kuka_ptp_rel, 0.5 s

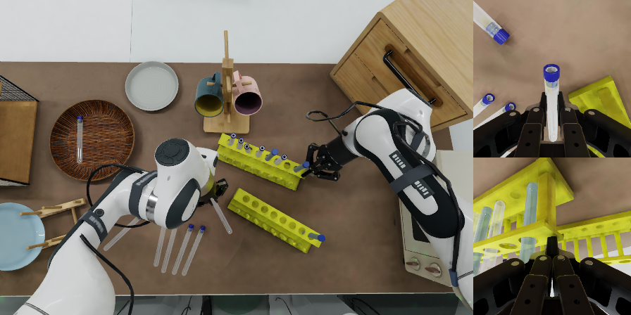R joints 1 24 2 -98 33 95 49, 543 -193 104, -39 54 -75, -82 -58 1, 0. L joints -3 18 -27 -115 -11 120 -48, 465 90 56, -28 -17 -94, 46 -89 3, 14. Camera 464 36 897, 16 -3 -99, -1 -100 2

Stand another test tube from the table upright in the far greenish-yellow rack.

R: PTP_REL {A1 0.01, A2 -0.13, A3 0.00, A4 -0.20, A5 0.01, A6 0.06, A7 -0.03}
R: GRIP(0.0)
L: PTP_REL {A1 -6.31, A2 -3.05, A3 -2.39, A4 6.23, A5 12.48, A6 0.30, A7 -4.56}
L: GRIP(0.0)
